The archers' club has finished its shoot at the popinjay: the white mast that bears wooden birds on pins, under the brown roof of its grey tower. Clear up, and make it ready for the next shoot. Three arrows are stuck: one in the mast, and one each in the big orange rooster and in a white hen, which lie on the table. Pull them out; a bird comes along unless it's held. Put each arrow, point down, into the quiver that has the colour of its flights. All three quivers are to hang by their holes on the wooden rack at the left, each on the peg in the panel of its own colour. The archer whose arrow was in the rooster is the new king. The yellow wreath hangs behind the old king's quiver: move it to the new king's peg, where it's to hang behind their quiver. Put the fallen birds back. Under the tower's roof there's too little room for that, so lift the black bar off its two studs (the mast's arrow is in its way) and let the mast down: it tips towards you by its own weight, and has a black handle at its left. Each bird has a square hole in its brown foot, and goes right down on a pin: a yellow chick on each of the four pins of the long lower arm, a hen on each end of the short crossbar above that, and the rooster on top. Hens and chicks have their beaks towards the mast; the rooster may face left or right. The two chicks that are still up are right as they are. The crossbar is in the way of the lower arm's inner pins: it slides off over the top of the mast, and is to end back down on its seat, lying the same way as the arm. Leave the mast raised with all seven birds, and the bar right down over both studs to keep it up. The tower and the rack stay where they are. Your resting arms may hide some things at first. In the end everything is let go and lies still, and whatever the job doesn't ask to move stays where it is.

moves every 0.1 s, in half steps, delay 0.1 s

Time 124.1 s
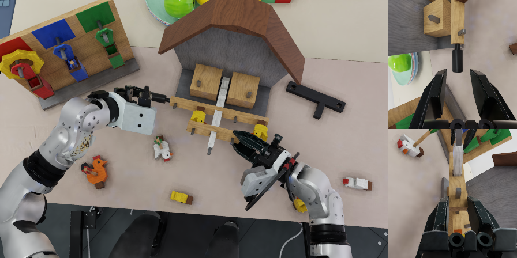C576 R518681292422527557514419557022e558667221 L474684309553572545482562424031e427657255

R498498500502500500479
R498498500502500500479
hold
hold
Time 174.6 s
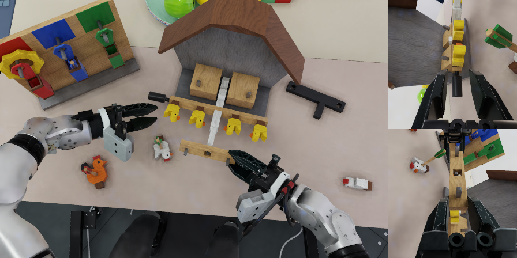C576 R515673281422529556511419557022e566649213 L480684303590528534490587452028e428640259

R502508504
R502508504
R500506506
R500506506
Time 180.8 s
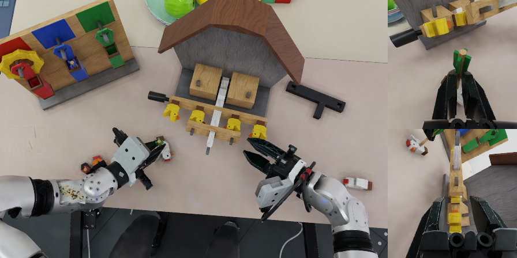C576 R524678287423529556511419557032e564656219 L486694285564544563568504427006e422641254

L498500504500498500494
hold
hold
hold
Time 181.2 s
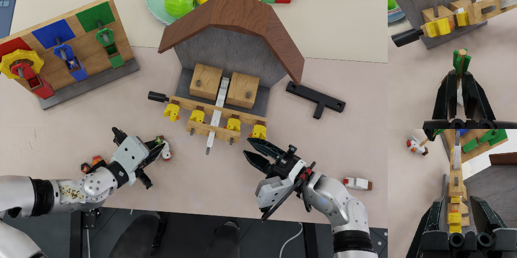C576 R524678287423529556511419557032e564656219 L485694286564544563569504427006e421640254

hold
L500484500
L500468498
L502452496
L502450494
L502468494
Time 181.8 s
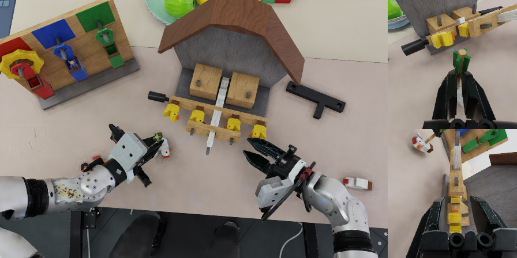C576 R524678287423529556511419557032e564656219 L485686286563543564569505428006e420637253

L502488494
L504500496
hold
hold
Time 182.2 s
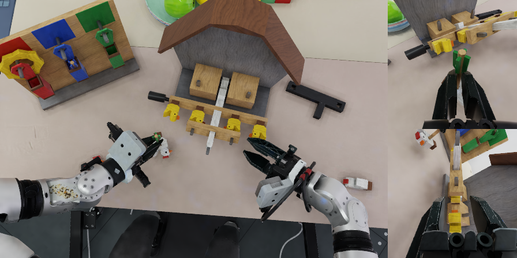C576 R524678287423529556511419557032e564655218 L485685286563544563569504428006e419634251

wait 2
R489492487508498499505 L499482488498508500494
R476484474516496499505 L494466478498516502494
R459472457526492498500 L489448467498524504494
R448462452534490497500 L489446455494530506494
R457466463530492498500 L491464461492524505494
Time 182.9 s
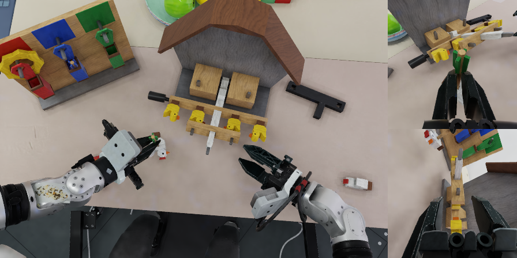C576 R520675281422523558511413549037e565655213 L483675282570543556560506420006e416629245

R450462470532492498500 L495464464490524505494
R444462470534492499500 L501452466492528505494
R448470472528492500500 L500452476496522504494
R442470478528492498500 L509458481492524507494
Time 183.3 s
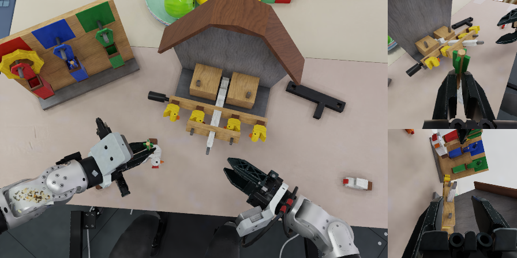C576 R511669276419512558510406533037e564656208 L483666277577546544547506412006e413625238

R437470483528494498500 L513458489492524507494
R433472483528494500500 L514450497496522504494
R457484489518496499500 L506470500496512502494
R463490491512496499500 L506476502496508500494
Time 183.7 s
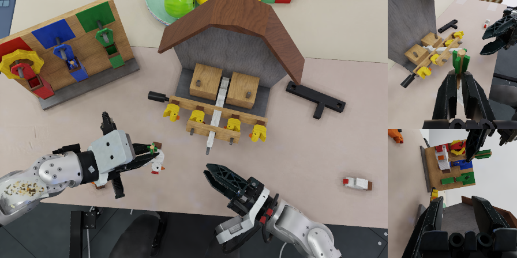C576 R502663274418503557509402518037e563660208 L485658274581549532533505406006e414623238

R463492493510496497500 L508476503496508500494
R461492493512494499500 L510472505498508500494
R465496491510494497500 L509476507498508500494
R471498492508496497500 L505480508
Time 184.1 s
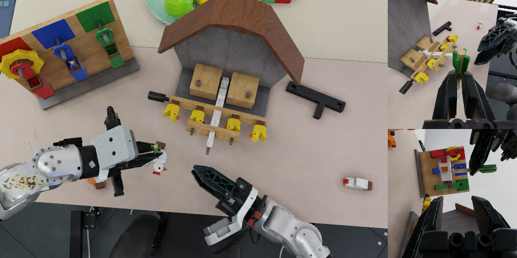C576 R497661273417499556509401512037e562663209 L486655274582551526527504404006e415621239

R473498492506496498500 L505482508500504500494
R475498494506498500500 L505482508500504500494
R477498492e488522503 L505484508
R477498492504496500500 L503484508500502500494
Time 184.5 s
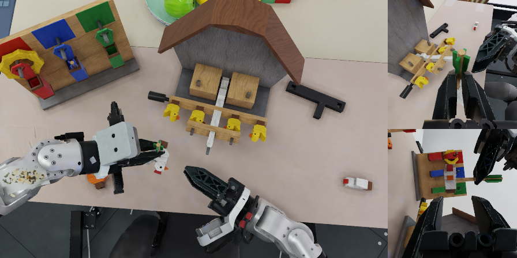C576 R494660273417497555509401508037e560665210 L487652274583551522524504403006e417620240

R479498494504496498500 L502486506
R486500495 L502490506e501506508
R489504493 L501492508e498508506
R491504493 L499492508
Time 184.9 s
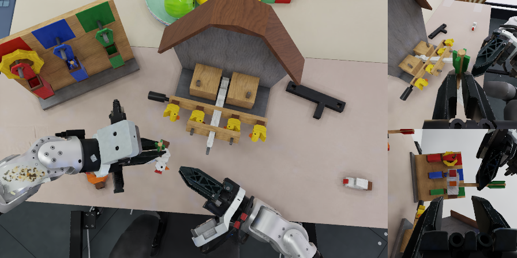C576 R492659273416497555508401506037e559667211 L488652274583552520522503402006e417619241

R494504494 L499490510
R494504494 L497496508
R494502494 L497498508
R496502496 L497498508
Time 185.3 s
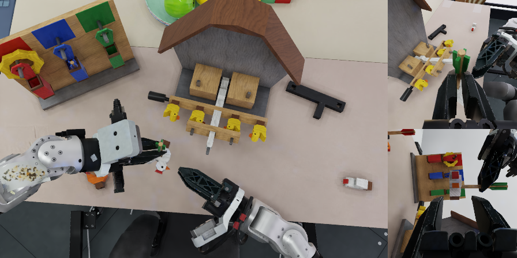C576 R491659272416497554507401507037e559667211 L488651274583551521522504403006e417620241

L498500506
hold
hold
hold
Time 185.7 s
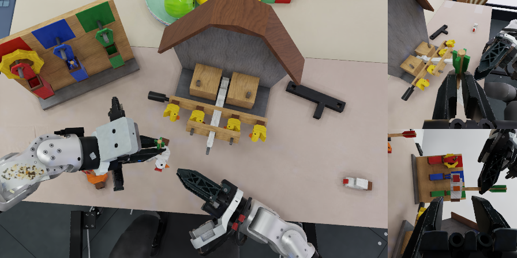C576 R491659272416497554507400507037e559668212 L488651275583551522523504403006e417620241

hold
R488500507500502502500
R477500512
R469500516
R473500514
R483502509
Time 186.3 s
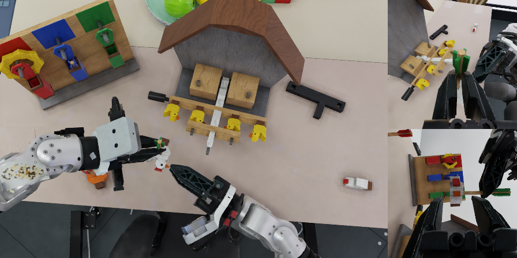C576 R487659274416496554509401506037e557671214 L488651275583551522523504403006e417620241

R487502509
R487502509
R485498511
R489500509
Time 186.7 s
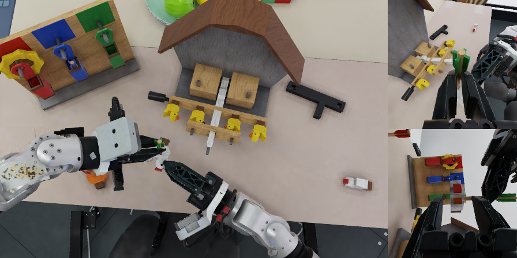C576 R484659276416496554509401506037e555672217 L488651275583551522523504403006e417620241

R489500509
R487500509
R490500507
R496502504
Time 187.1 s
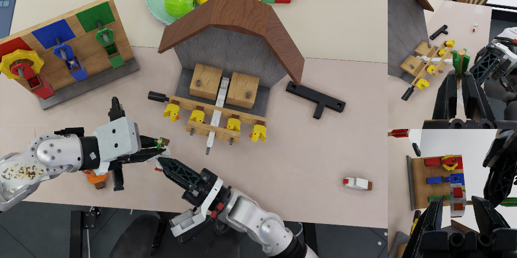C576 R482659277416496554509401507037e554673219 L488651275583551522523504403006e417620241

hold
R500500502500500500463
R500498500502500502463
R498498500502500502476
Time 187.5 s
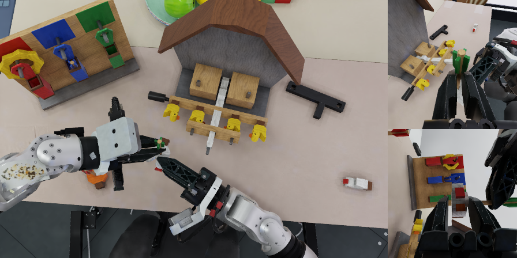C576 R482659277416497554508401507018e553674219 L488651275583551522523504403006e417620241

R498498500502500500482
R500498500500500500482
R500498498500500500482
hold
hold
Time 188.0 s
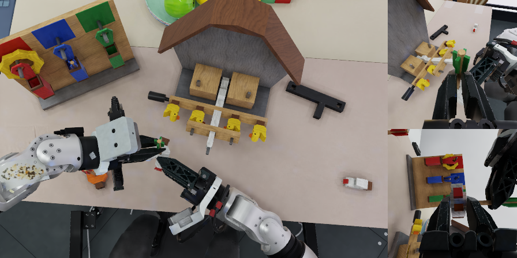C576 R482659278416496555509401506018e553674219 L488651275583551522523504403006e417620241

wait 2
R500502500 L502496500500502498494
R500506500498500498490 L502492500
R500508500 L502486502502500498494
R500508500 L502482502504500498494
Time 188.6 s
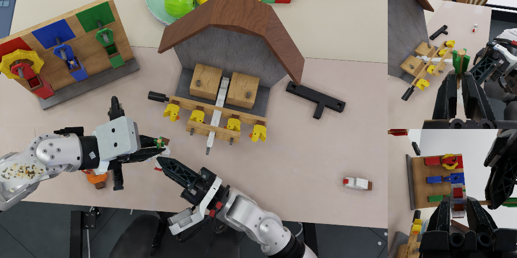C576 R482659277416496555509401506018e553674219 L488650275583551521523503403006e417620241

R502510502 L504476502
R502510502496500498490 L504470502
R500508502 L502472502
R500506500 L502478500
